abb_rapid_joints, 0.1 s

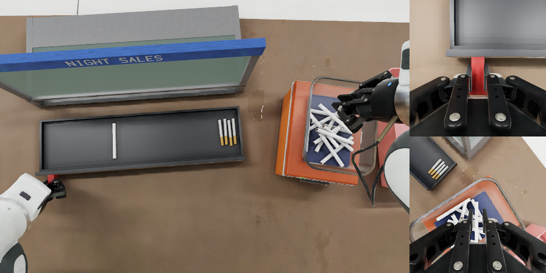R joints 13 -1 -6 -110 14 124 -46, 610 -276 259, 22 24 -95, 76 -65 1, 18. L joints 0 -14 -6 -163 2 169 -10, 449 401 44, 34 3 -94, 8 -100 0, 18. Camera 446 18 877, 15 -2 -99, 0 -100 2
T_ROB_R: MoveAbsJ [13.1,-0.7,-6.0,-109.9,13.9,123.6,-46.3], vmax, fine, tool0;
T_ROB_R: g_MoveTo 18.3;
T_ROB_L: MoveAbsJ [0.0,-14.3,-5.9,-162.6,2.3,168.9,-10.1], vmax, fine, tool0;
T_ROB_L: g_MoveTo 17.5;

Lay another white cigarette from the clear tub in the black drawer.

T_ROB_R: MoveAbsJ [12.9,-2.1,-6.4,-111.8,15.9,124.4,-48.3], vmax, fine, tool0;
T_ROB_R: g_MoveTo 18.5;
T_ROB_L: g_MoveTo 0.0;
